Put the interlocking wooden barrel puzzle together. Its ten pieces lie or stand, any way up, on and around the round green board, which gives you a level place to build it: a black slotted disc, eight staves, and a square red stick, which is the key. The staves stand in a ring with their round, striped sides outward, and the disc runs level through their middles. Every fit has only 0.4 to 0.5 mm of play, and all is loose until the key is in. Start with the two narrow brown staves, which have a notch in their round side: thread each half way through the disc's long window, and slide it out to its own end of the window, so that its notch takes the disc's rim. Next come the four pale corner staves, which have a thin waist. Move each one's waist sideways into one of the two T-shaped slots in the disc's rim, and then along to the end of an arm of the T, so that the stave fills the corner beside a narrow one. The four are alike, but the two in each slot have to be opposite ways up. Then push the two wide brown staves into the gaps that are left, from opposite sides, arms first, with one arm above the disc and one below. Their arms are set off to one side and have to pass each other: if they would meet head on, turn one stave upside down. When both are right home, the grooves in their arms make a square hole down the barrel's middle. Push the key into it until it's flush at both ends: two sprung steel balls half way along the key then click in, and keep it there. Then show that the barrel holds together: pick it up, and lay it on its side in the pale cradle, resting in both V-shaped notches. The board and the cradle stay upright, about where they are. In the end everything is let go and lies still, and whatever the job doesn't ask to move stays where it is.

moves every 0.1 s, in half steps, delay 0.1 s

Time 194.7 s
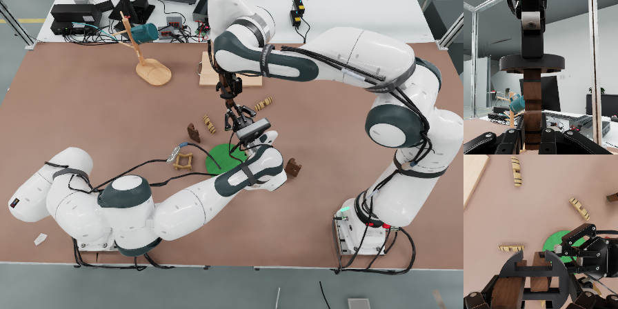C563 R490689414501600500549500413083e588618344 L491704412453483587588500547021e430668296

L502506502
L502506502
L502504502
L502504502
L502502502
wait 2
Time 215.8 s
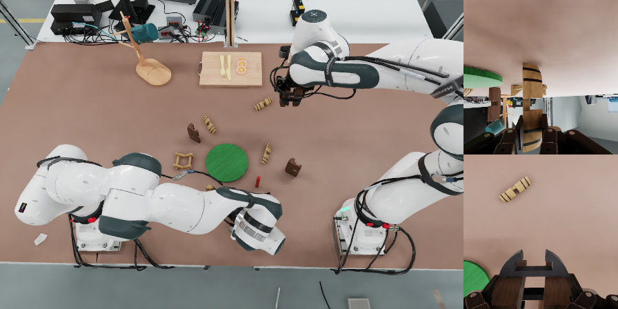C563 R552713423500600500600500501083e617608330 L469758344431530566431500428024e430659307

L500500500500500500476
L500500500500500500476
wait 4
L500492500
L500484500
L496470502496500498490
L490454504494500496490
L470450513482500490490
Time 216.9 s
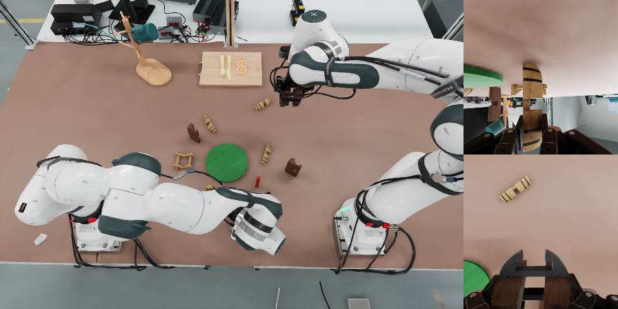C563 R552713423500600500600500502083e617608330 L470757344431531566431500428024e430657307

L452454519472502487490
L431460528459504481490
L413464530453504479490
L399464537449504479490
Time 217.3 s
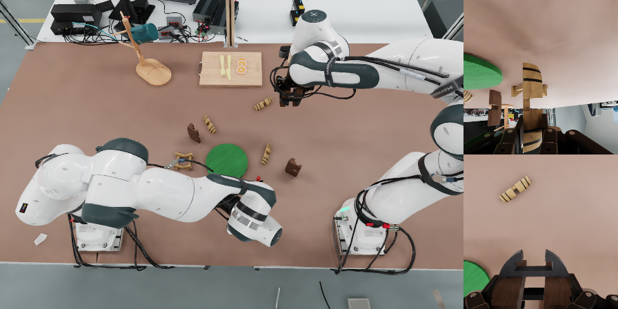C563 R552713423500600500600500501083e617608330 L467753347435543562429494430024e423644312

L389464539449504481490
L389464541450504485490
L393466541450506487490
L417472526462504489490
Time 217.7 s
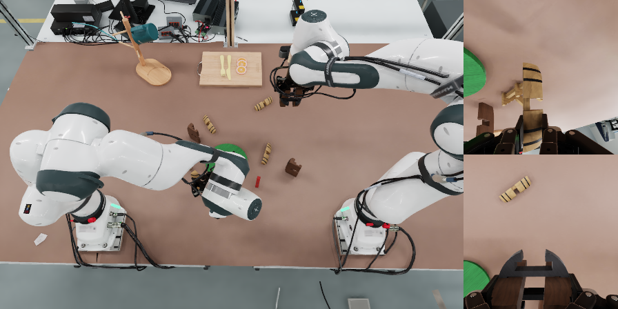C563 R552713423500600500600500502083e617608330 L454749355441562551426483435024e407625322

L425472526460502493490
L429470528458502495490
L446478519464500497490
L451474527460496501490
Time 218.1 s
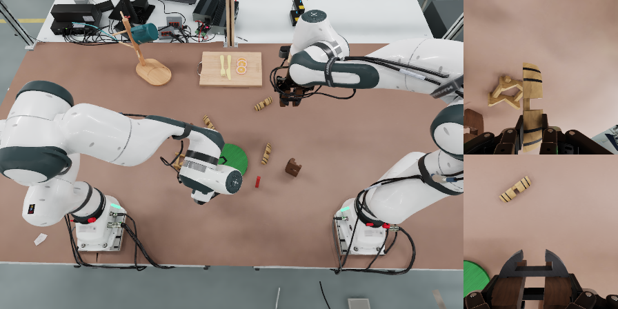C563 R552713423500600500600500502083e617608330 L444745362444572541423473443024e393616329

L455472531456494503490
R498496498 L463470531450490505490
R494494496500498500490 L469470533448486505490
R490486494500496500490 L479472523448480503490
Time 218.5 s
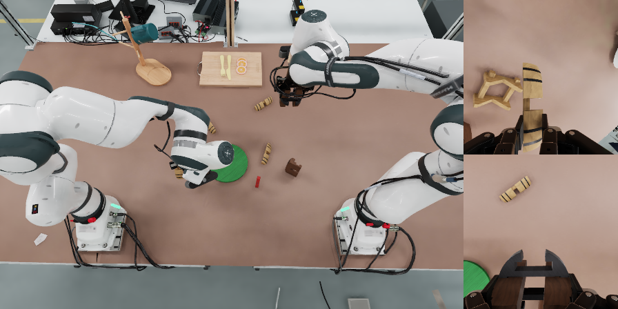C563 R552713423500600500600500502083e617608330 L436742370442578523424457451024e385613334

R486480490500494500490 L488472514448476503490
R467466479500488500490 L498472506450474501490
R451452469498482500490 L506474504452474501490
R453454469498484500490 L512480500462478503490
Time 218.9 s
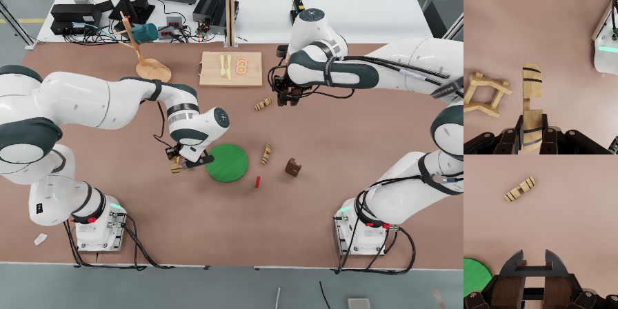C563 R548710422500600500600500505083e617608329 L432739374441581498428446456024e384613338

R445456461498482500490 L514484502464478503490
R439460458498480500490 L516488500462478505490
R445468459498482500490 L516490498464480505490
R437474458498482500490 L516490504464478503490
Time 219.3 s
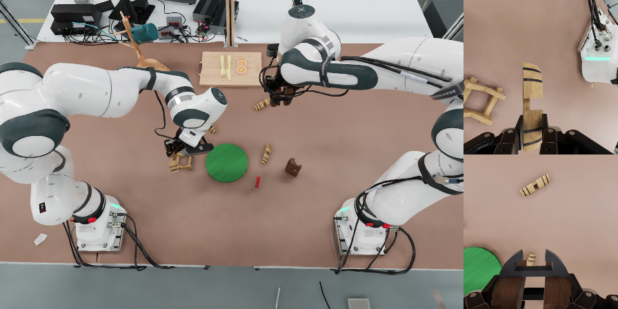C563 R540705417501600501599499512083e616608329 L432737375441579483431440459024e385613341

R431478456498482500490 L518488506462478503490
R437484460498486500490 L518486504464478501490
R429490458496486500490 L520486505464478495490
R423494456496486500490 L522486505466476491490
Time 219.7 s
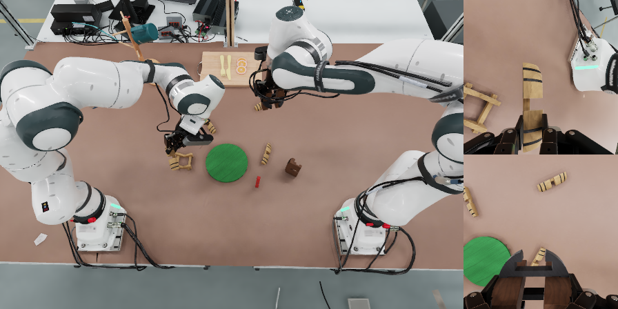C563 R529701411500600502598499521083e614608329 L432737377444575464434434464024e389616346

R431496462496488500490 L522484501470478489490
R425500458496488500490 L522482503472476485490
R419502456494488500490 L524482503471474481490
R429502460494490502490 L524482501473476481490
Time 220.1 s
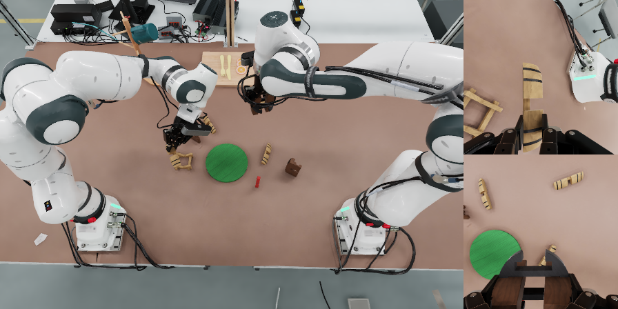C563 R519701405501600502596499528083e610608330 L432736378454574450433435465024e389617349

R425508456494488502490 L522480503473476479490
R421512454494488502490 L524478503473474477490
R427512458494488502490 L524478501475476479490
R421518456494488502490 L522478501473474479490
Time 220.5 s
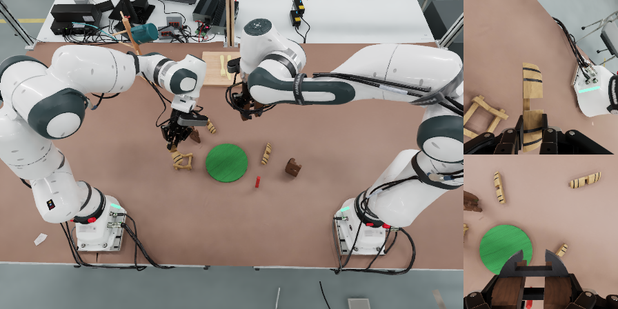C563 R509703400501600503594498535083e605609332 L433735380468573439429439464024e387617352

R417524454494486502490 L522478501471474477490
R427524462494488502490 L522480499473476479490
R425534462494486502490 L520482503473476477490
R425544464494484504490 L522482503471474473490
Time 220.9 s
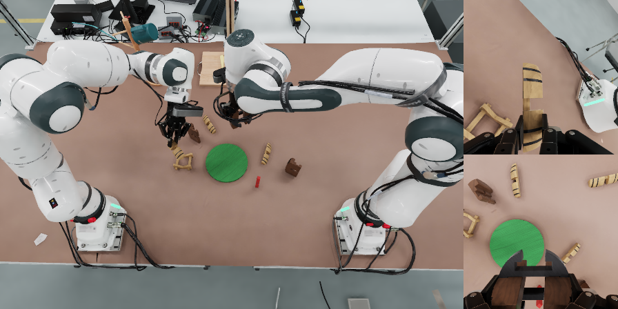C563 R500706394502600502591498541083e600611333 L434734381481569430427443463024e385617354

R437538470496486504490 L522484501473478477490
R449536475496486504490 L524480509475476473490
R459530481496486504490 L530476515475474469490
R474518491496490504490 L541470525475472461490
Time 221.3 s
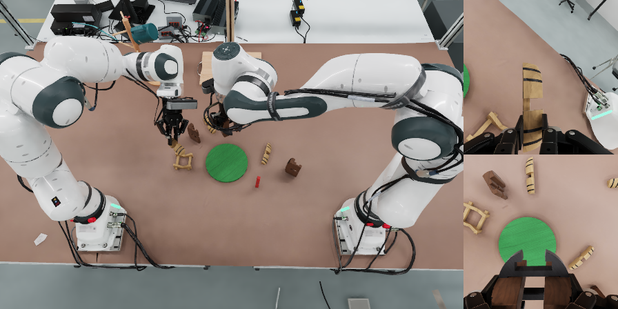C563 R491712390502600501589498546083e594613335 L436732383499563422423450460024e383618358

R482508494496492504490 L543466533475472457490
R490500498496494504490 L549464541475476455490
R492496498496494504490 L555462545475478455490
R492496496496494504490 L567462548473482453490
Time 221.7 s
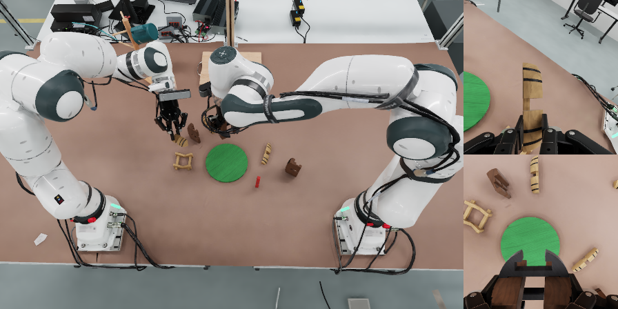C563 R490714389501600501588498547083e593614336 L439729387519555419420461455024e381619361

R494498496496496502490 L575462554471486453490
R496500496 L581464554467490453490
R498502496 L585466556465492453490
L587470554461494453490e548590593
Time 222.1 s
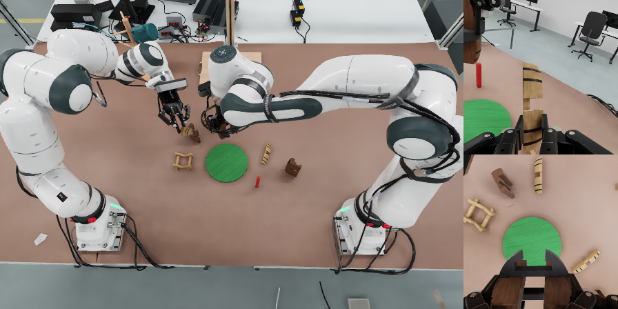C563 R489713389500600500587499549083e593614336 L448724394537536415415476453024e384625370

L585470552461494453490e546598593
L583474550459496455490
L583474548459496455490
L581474546459496455490
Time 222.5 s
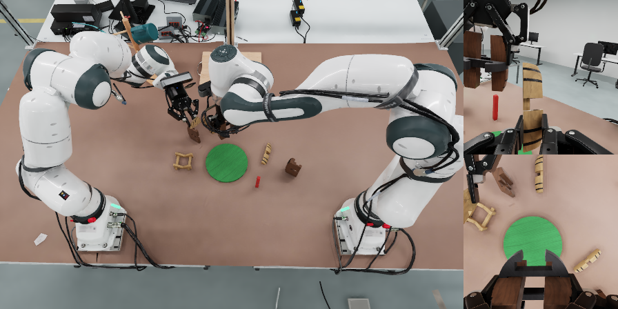C563 R489714389500600500587500549083e592614336 L459721399546512412413485453024e388636380

L577474544459494455490
L573474542459494457490
L569474540461494457490
L551478533471498467490
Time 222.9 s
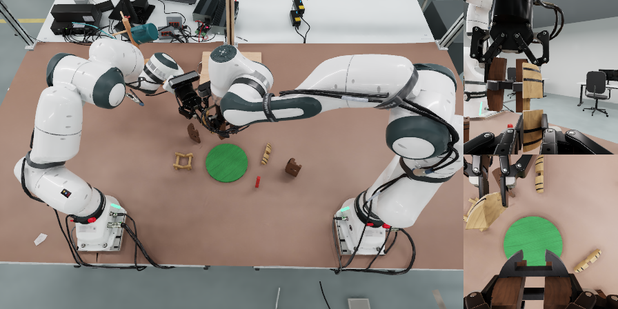C563 R489713389500600500587500549083e592614336 L469719402549487414413493452024e391648389

L545480523475498473490
L540478515479498477490
L532476511483498480490
L526478503488500486490
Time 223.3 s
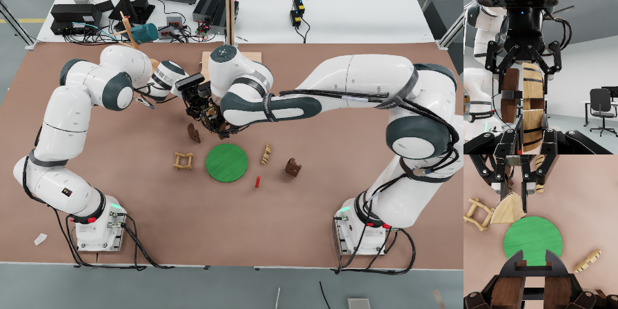C563 R489713389500600500587500549083e592614336 L475718403548475416413497451024e393656393

L520480499492500488490
L518480498492498490490
L518482496494498492490
L518484496494498492490
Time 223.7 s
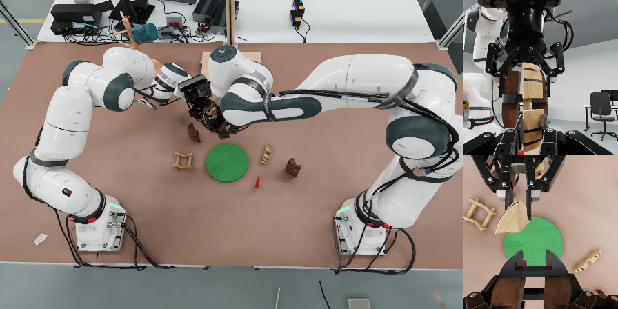C563 R489713389500600500587500549083e592614336 L476718402547473416412499452024e394657393

L518486492494498494490
L520486489494498494490
L518488492494498494490
L516488494494496496490
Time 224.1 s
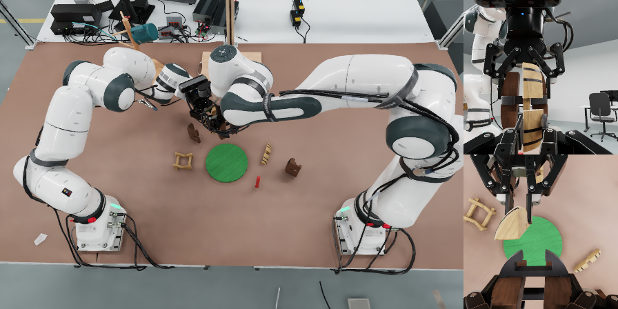C563 R489714389500600500587500549083e592614336 L477717400546472416412499453024e394657393

L514488498494496496490
L514488502494496496490
L514486502494496496490
L514486504496496496490
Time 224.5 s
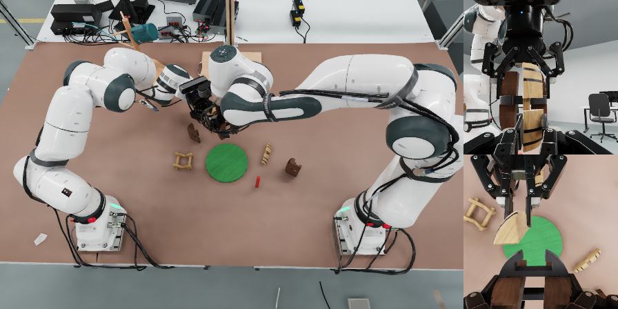C563 R489714389500600500587500549083e592614336 L478717400546471416412499452024e394657393

L510490500496498496490
L506492500
L500496500
hold
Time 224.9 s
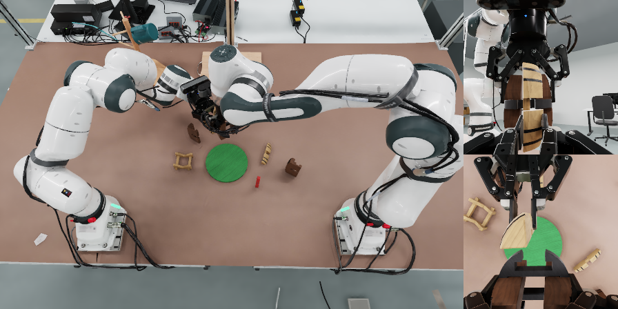C563 R489713389500600500587500549083e592614336 L480716400547469417413500451024e395657393

L496500502
L496502502
hold
hold
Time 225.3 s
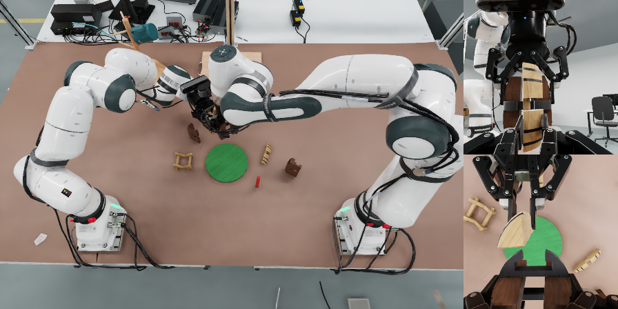C563 R489713389500600500587500549083e592614336 L479715400546469417413500451024e395657393

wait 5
L502500498
L504500496
L506500492502504500490
L508500486502508500490
L506502488502508500490
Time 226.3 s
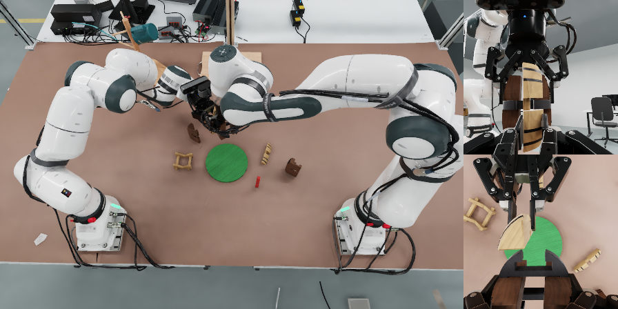C563 R489713389500600500587500549083e592614336 L479716399546469417412500452024e396657392

L506502490502508500490
L504504494502508500490
L500504498502506500490
L498504500
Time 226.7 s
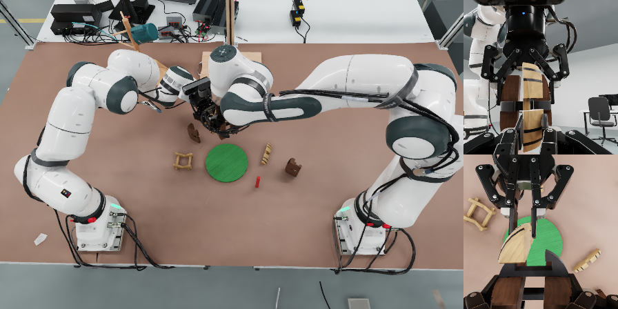C563 R489713389500600500587500549083e592614336 L481715397544469416411501454024e397658392

L496504500
L496504500
L496504500
L496504500
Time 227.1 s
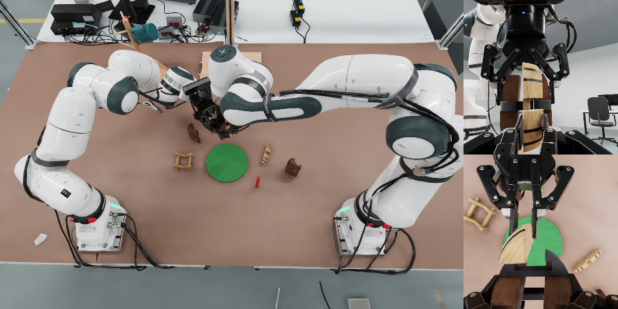C563 R489713389500600500587500549083e592614336 L481715397543468416411501454024e397658392

L496504500
L496504498
L496502498
hold
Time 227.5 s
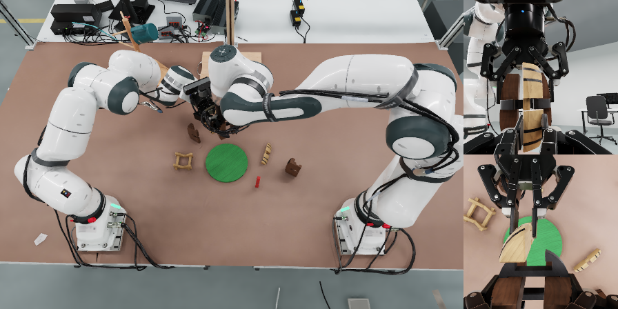C563 R489713389500600500587500549083e592614336 L481716397543469415411501455024e397659392

hold
hold
hold
hold
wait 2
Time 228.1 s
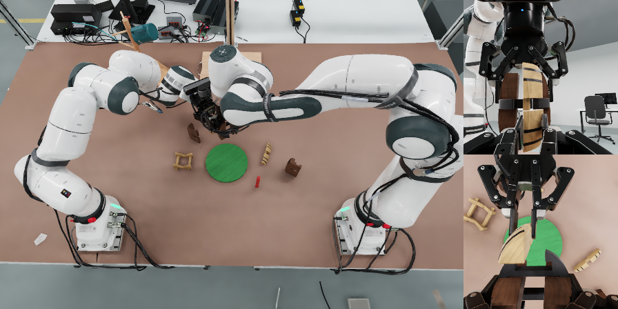C563 R489713389500600500587500549083e592614336 L480716397542469415410501456024e397659392

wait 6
L502500498
L504500494
L506500492
L506500490
L508502488
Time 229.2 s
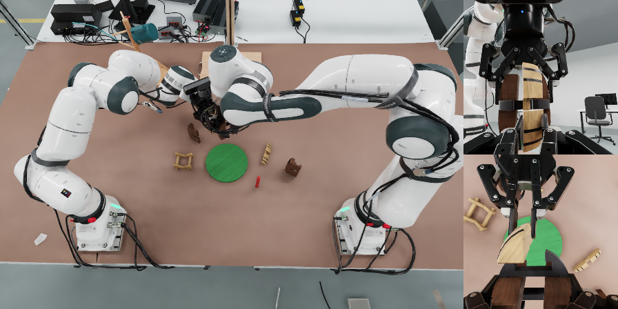C563 R489713389500600500587500549083e592614336 L481716397542469415410501456024e397659392

L508502486
L508504486
L508504486
L508504486
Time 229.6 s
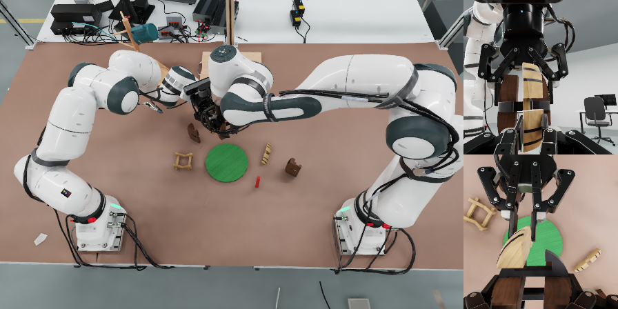C563 R489713389500600500587500549083e592614336 L481715396541468415410501456024e397659392

L508506488
L508506488
L508504490
L508504490
L508504490
L508504490
R498498504 L508504492
R496498504 L506502494
